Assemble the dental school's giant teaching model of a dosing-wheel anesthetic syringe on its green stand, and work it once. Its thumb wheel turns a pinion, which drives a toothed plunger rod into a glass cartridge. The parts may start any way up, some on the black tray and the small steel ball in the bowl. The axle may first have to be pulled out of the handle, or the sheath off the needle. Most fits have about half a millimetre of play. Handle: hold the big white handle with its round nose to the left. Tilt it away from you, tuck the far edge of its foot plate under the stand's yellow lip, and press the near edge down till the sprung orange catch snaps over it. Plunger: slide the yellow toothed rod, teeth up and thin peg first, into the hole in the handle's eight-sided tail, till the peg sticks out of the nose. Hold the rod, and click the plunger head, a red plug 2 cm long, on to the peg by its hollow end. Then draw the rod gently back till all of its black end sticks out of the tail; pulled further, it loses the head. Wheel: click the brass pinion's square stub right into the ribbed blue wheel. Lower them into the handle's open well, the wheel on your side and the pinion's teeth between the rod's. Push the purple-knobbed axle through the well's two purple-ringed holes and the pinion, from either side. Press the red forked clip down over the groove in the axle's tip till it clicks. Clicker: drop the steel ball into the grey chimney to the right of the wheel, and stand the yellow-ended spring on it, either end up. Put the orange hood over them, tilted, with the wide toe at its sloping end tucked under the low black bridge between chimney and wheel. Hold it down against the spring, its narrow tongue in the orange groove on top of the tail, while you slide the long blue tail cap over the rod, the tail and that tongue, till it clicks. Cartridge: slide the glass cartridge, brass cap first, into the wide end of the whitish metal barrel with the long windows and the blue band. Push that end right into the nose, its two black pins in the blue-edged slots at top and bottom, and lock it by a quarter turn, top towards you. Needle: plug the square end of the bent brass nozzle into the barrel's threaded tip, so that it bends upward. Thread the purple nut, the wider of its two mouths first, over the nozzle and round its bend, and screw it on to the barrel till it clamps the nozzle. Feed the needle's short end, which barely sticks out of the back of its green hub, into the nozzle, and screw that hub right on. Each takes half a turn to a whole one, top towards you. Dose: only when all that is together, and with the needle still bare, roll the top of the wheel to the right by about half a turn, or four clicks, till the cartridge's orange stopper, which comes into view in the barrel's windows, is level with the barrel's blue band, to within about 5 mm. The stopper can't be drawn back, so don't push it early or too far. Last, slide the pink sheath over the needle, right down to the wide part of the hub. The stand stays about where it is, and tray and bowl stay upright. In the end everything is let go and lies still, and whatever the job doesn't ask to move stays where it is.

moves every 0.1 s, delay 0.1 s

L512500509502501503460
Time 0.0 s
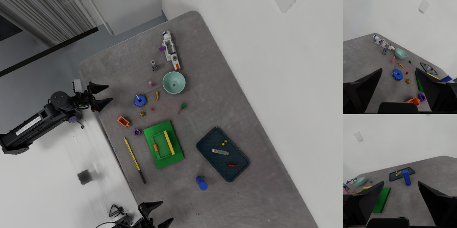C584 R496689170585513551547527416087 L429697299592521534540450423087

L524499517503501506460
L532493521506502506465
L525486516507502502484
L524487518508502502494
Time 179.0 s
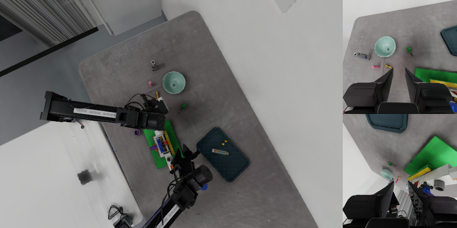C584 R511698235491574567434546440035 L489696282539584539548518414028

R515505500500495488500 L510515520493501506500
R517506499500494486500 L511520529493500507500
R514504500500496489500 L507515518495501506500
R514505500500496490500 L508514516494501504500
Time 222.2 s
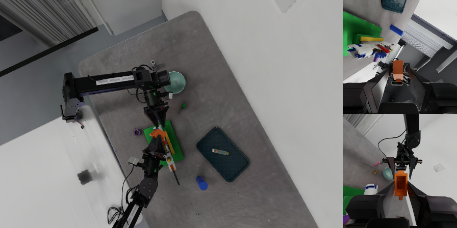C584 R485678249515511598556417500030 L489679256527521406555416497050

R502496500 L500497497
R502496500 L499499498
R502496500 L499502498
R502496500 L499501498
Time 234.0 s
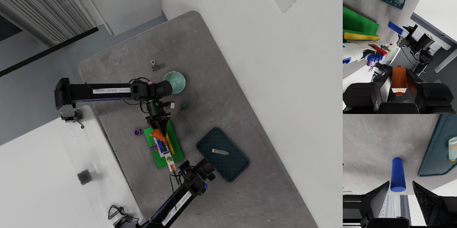C584 R537710191535586464578494562059 L491680246527518406556417500030

R493506497498499505500
R493505498498499504500
R493505498498499504500
R493505497498499505500
R493505497498499505500
R493505497498499505500
R493505498498499505500
R493505498498499504500
R493505498498499504500
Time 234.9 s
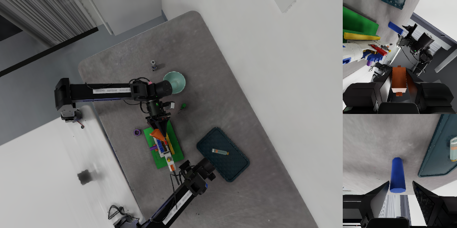C584 R538711191535586463578495562059 L491680246527518406556417500030

R492505498498499505500
R492505497498499505500
R492505498498499505500
R492506498498499505500
R492505498498499505500
R492505498498499505500
R492505498498499505500
R493505498498499504500
R493506498498499504500
R494505499499499504500
R494505499499499504500
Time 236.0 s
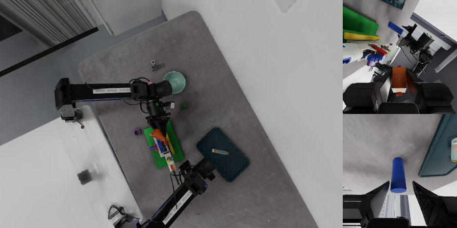C584 R537711191535586463578496562059 L491680246527518406556417500030

R494505499499499504500
R494505499499499504500
R494505499499499504500
R496503499
R497502499
R498501499
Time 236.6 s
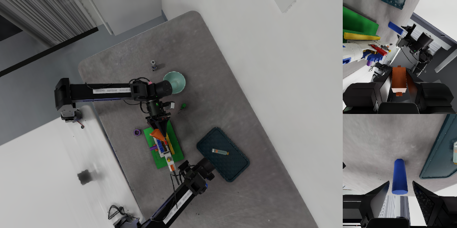C584 R536712191533587462578498563059 L491680246527518406556417500030

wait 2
R501509498
R502515496
R503515496
R504512497
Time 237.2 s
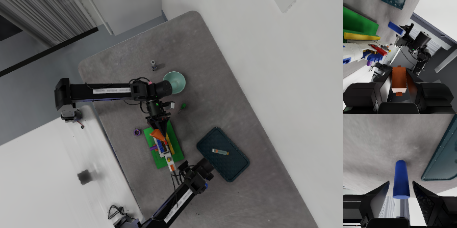C584 R536715190532587462578500563059 L491680246527518406556417500030

R503511498
R503510498
R503509498
R502508498
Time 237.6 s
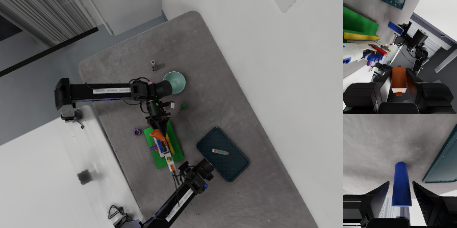C584 R537719189532587462578499563059 L491680246527518406556417500030

R502507498
R502507499
R502507498
R501505499
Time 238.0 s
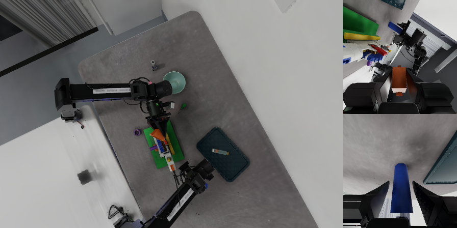C584 R537721188532587462578499563059 L491680246527518406556417500030

R501502499
R500501500499500500460
R500501500499500500460
R501501500500500500460
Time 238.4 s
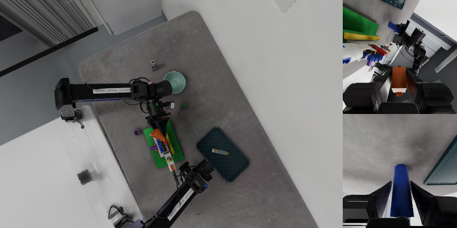C584 R537722188532587462578499563042 L491680246527518406556417500030

R501500500500500500463
R501500500500500500463
R501500500500500500463
hold
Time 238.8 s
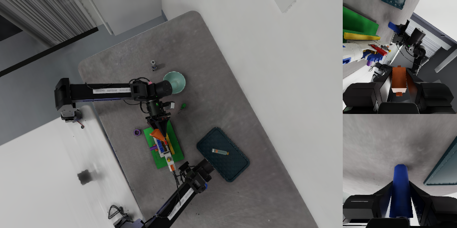C584 R537722188532587462578500563038 L491680246527518406556417500030

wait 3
R497487497501500504490 L501500496504501493490
R494475494503500508490 L502499492508502487490
R491477492505500514490 L503498488510503482490
R489486491507500518490 L503497488510504480490
R487494491508500520490 L503497490510505480490
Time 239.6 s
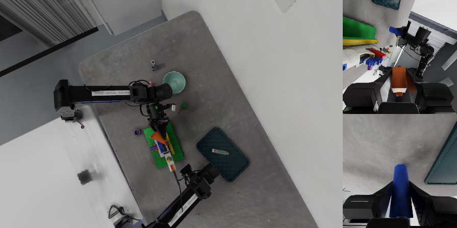C584 R537716186521592466578505563038 L491681243527522406543410491030

R485498492509500521490 L503497490510506480490
R485498493511501520490 L503498490510506481490
R485497493512502519490 L503501489510506481490
R485498493513502518490 L504503489510506481490
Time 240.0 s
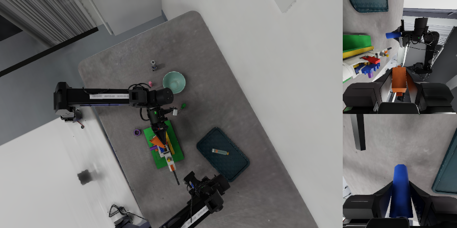C584 R533715183498598478577516562038 L492679239527527407519404478030

R485498494514503518490 L504503489510506481490
R486497495515503517490 L504503490510506482490
R486497496516504516490 L504502490510506481490
R486497495517505515490 L504503490510507481490
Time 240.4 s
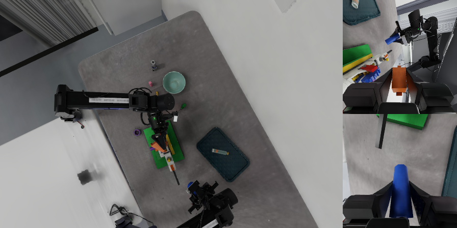C584 R529714180477597497577520561038 L493679235526532409495406466030

R486497496518506514490 L505503489510507481490
R485497496518506513490 L505503489510507481490
R485497496519507512490 L504504490510507482490
R486495497519508510490 L504503490510507482490
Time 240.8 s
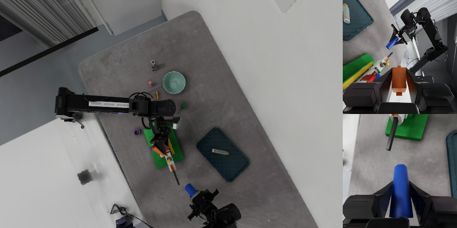C584 R526714177463591520579519558038 L494680230526536411470415457030

R487493498520508508490 L504503490510507482490
R489493498520509507490 L504504489509507482490
R490494499520510506490 L505504489509508482490
R490493499520510504490 L506504490510508481490
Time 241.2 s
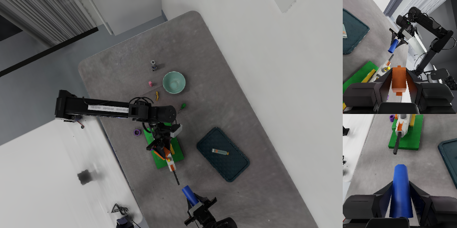C584 R522714175458579545584515552038 L495680226527541413449429451030

R490492499521510503490 L505504490510508481490
R490492498521510502490 L504504490510508482490
R490493498521510502490 L504504490509508482490
R486492507518509500490 L504504490509509482490
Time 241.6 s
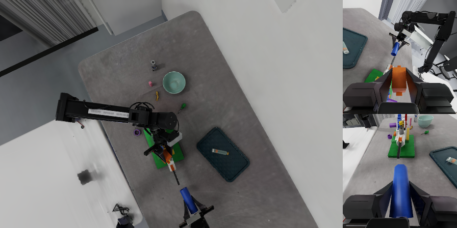C584 R519713173462563568590507543038 L496681222527545415429449451030

R482492516516507500490 L505504490509509482490
R488492515510504499490 L505505490510509482490
R495494507505502500490 L504505490510509483490
R498495503 L504506490509509483490
